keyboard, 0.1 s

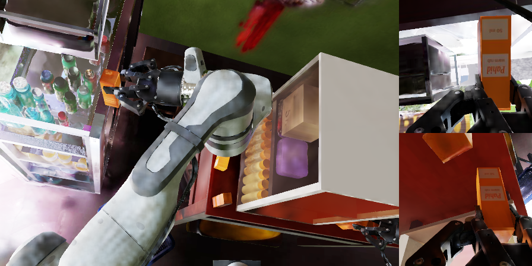R 765 875 68, -42 87 28, -56 -1 -83, 33. L -9 673 336, -90 40 16, -21 -10 -97, 31. Camera 1751, 26 91 32, 96 -27 0

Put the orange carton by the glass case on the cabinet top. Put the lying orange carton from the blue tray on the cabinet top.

R> x33 L> a11 r2 w4 i1 q1 j1 x31
